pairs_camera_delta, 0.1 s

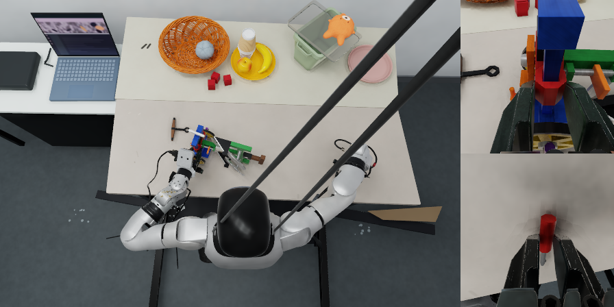R 398 93 1056, -10 44 89, 89 45 -12, 11. L -119 -13 1016, 29 -73 61, 95 27 -13, 22. Camera 1046, 1 -31 -95

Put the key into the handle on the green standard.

R: position x=-2 y=-3 z=-10 rotation rx=+0.5 ry=+0.1 rz=-1.6 grip=-11 | L: position x=+1 y=+0 z=+0 rotation rx=+0.0 ry=+0.0 rz=-1.6 grip=-22
